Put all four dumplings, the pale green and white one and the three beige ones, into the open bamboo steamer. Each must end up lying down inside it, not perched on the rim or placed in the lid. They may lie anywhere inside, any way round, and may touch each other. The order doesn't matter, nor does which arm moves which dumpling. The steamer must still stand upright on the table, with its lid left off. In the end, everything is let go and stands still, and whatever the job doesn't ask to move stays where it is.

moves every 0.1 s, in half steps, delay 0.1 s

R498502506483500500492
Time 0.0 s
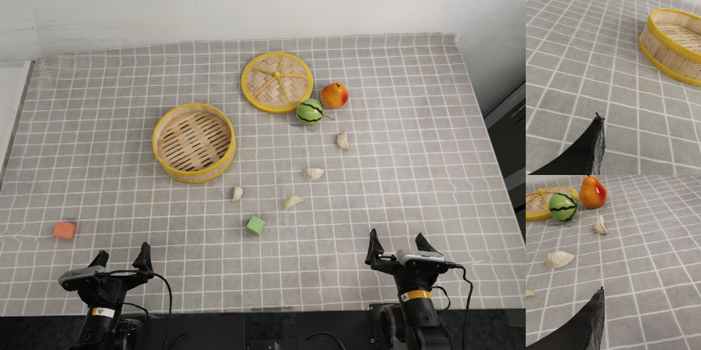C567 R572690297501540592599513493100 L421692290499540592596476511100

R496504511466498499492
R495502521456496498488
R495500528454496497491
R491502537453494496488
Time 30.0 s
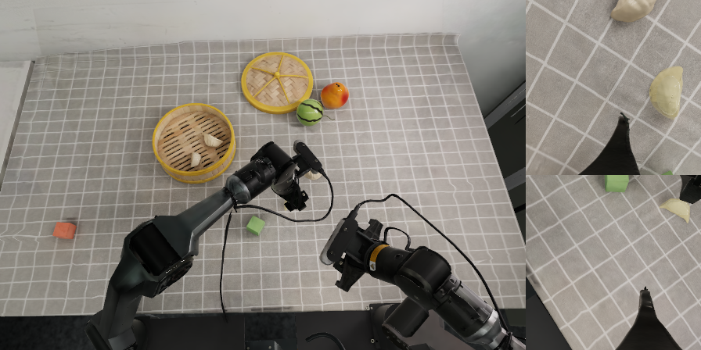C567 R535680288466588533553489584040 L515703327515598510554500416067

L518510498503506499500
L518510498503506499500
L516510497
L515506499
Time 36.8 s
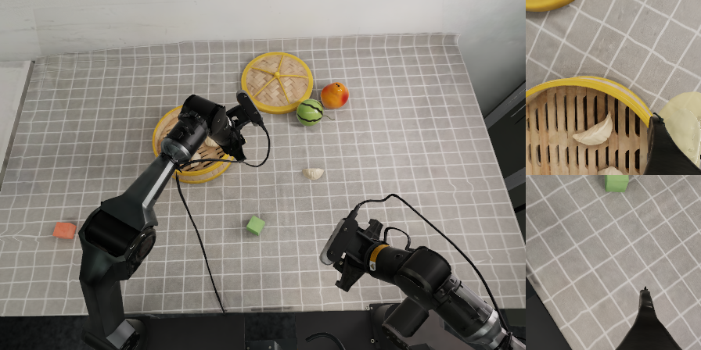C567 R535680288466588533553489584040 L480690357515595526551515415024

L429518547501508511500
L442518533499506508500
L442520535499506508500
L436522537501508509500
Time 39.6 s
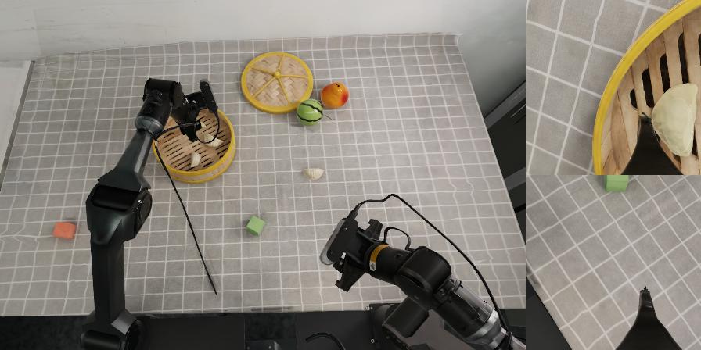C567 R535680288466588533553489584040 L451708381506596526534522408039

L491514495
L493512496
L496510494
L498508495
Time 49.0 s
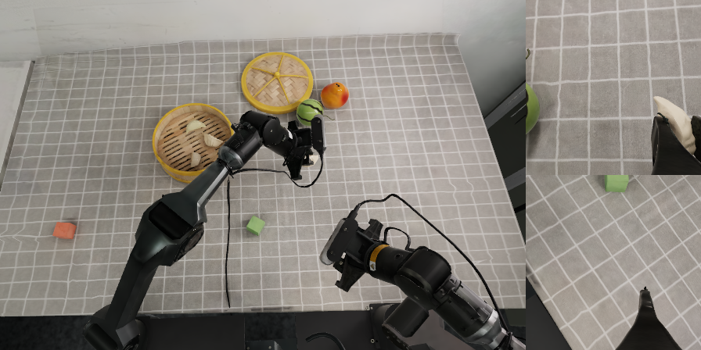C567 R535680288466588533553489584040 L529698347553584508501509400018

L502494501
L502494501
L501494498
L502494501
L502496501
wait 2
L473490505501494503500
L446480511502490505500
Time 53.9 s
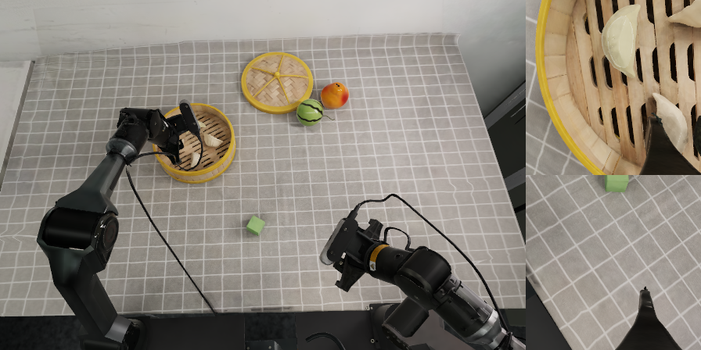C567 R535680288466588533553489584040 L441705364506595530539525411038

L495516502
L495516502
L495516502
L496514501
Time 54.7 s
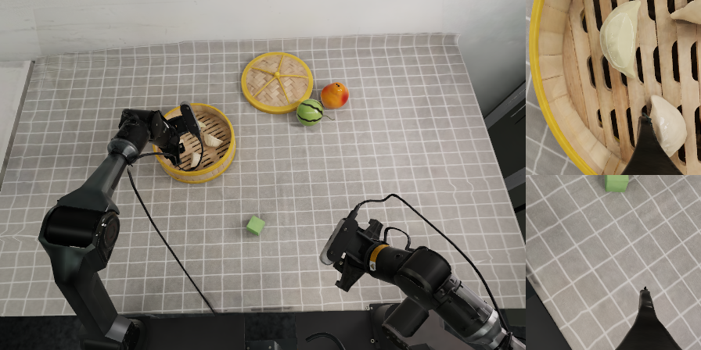C567 R535680288466588533553489584040 L441707364505595529538525411039

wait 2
L498468493504500499500
L498436487511500498500
L494408462515500499500
L491392440518500498500
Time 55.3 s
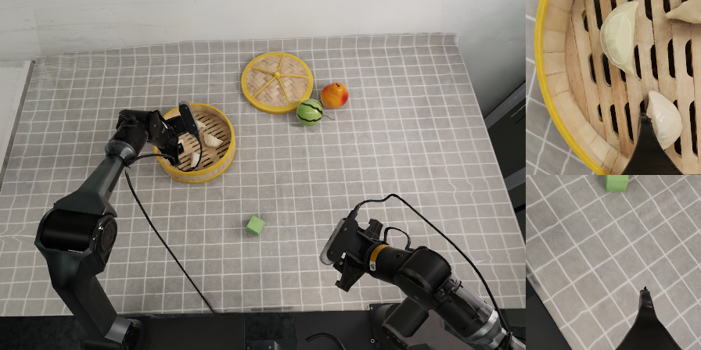C567 R535680288466588533553489584040 L440701362506594533538528412039

L489394422515502499500
L487402415515502499500
L485408408515502499500
L484412404518500498500
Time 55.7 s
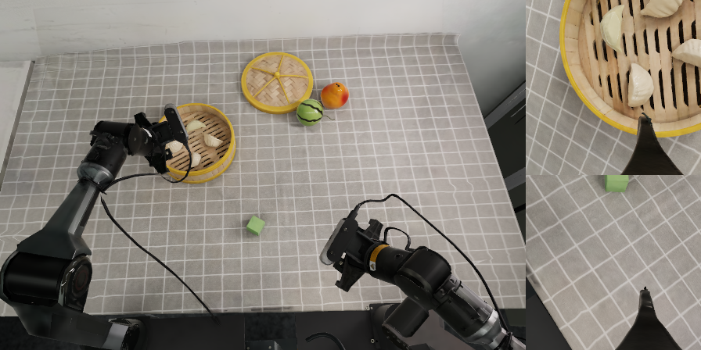C567 R535680288466588533553489584040 L438684349507591542538536415039

L485416402520500498500
L485416402522500497500
L486420404524500498500
L486422406525500496500
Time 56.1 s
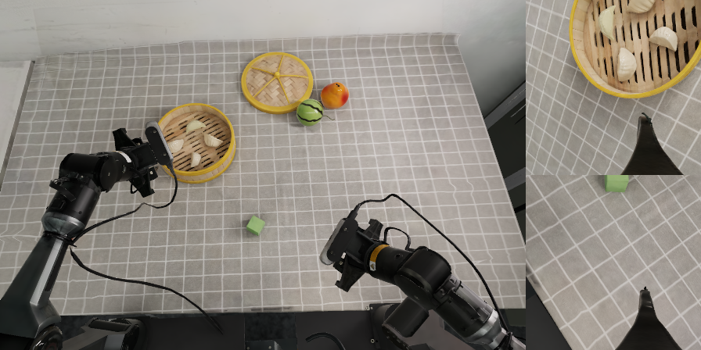C567 R535680288466588533553489584040 L435669331508583555538548421039

L490448437516500497500
L495474466507500498500
L500492487
L501498492
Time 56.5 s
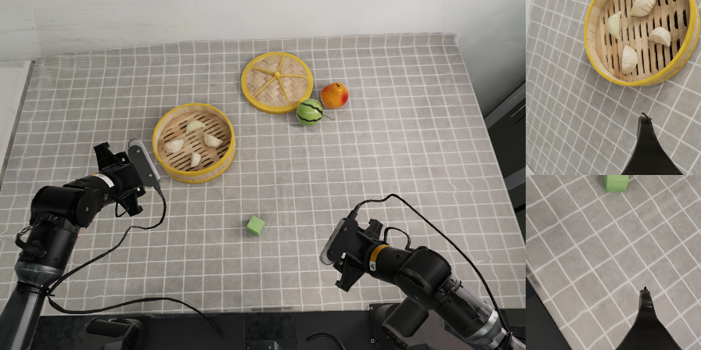C567 R535680288466588533553489584040 L434664326509580559538552423039

L501498492
L500498494
L500496494
L501498496
hold
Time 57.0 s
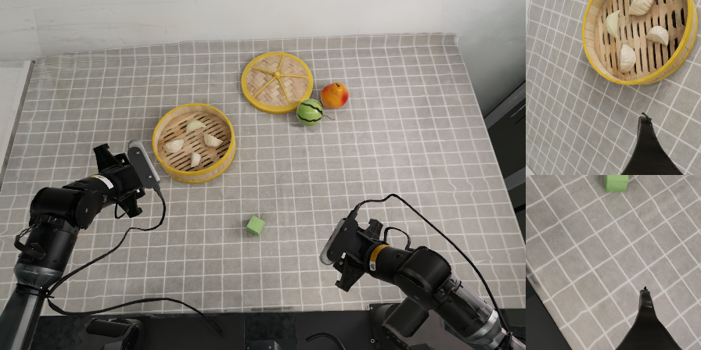C567 R535680288466588533553489584040 L434664325509581559538552423039

hold
hold
hold
hold
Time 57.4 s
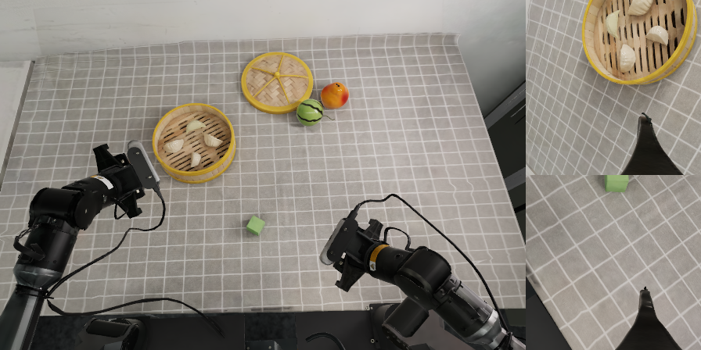C567 R535680288466588533553489584040 L434664325509580559538552423039

hold
hold
hold
hold
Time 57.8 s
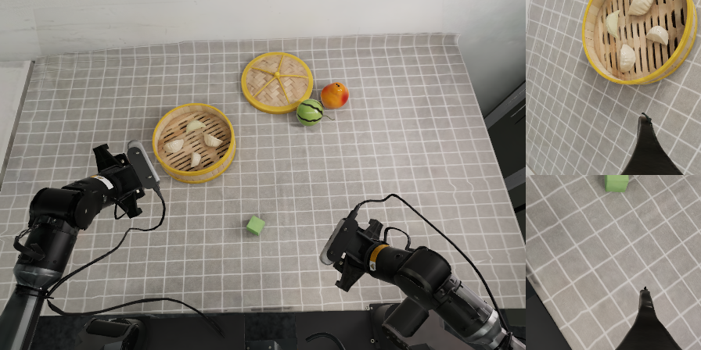C567 R535680288466588533553489584040 L434664325509580559538552423039

hold
hold
hold
hold
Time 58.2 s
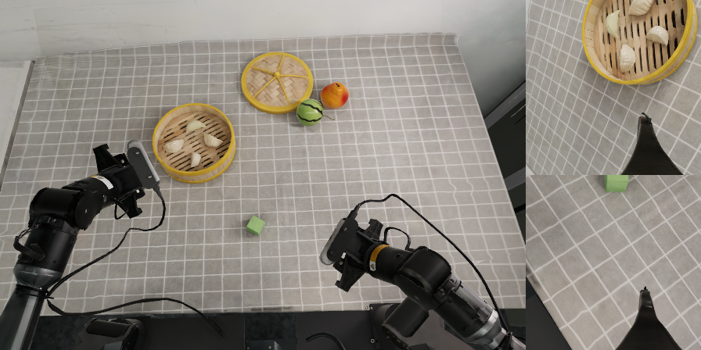C567 R535680288466588533553489584040 L434664325509580559538552423039

done
